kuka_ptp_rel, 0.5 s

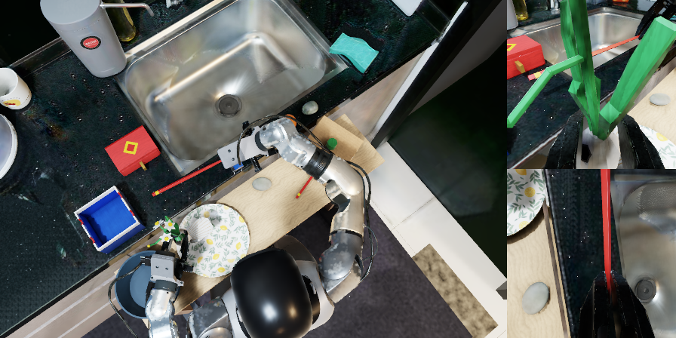R joints -69 -41 43 15 14 25 67, 359 -26 67, 19 60 -78, 93 13 34, 4. L joints 41 37 36 -58 -51 29 -24, 209 156 80, 87 -47 -16, -48 -88 0, 26. Camera 4 45 1070, 29 -10 -95, -33 -95 0

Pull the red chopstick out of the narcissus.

R: PTP_REL {A1 1.70, A2 0.93, A3 1.56, A4 3.44, A5 -0.21, A6 -1.33, A7 0.77}
R: GRIP(0.0)
L: PTP_REL {A1 2.84, A2 -5.46, A3 -17.73, A4 7.11, A5 17.69, A6 -13.42, A7 -1.63}
L: GRIP(0.0)
